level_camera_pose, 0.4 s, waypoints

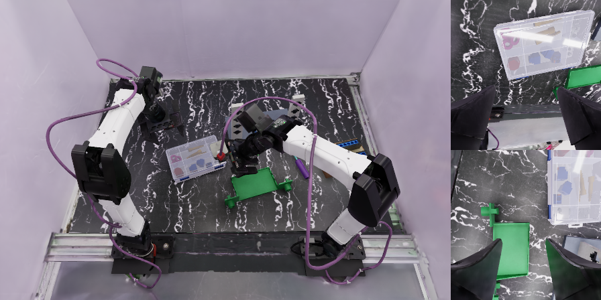R 10 775 403, -64 76 -10, -31 -14 94, 60. L -207 767 514, 14 97 18, 95 -18 25, 82. Camera 939, -2 86 51, 100 2 0
R503694351436576490469486594060 L448692379514597518595482525082

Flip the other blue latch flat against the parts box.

done
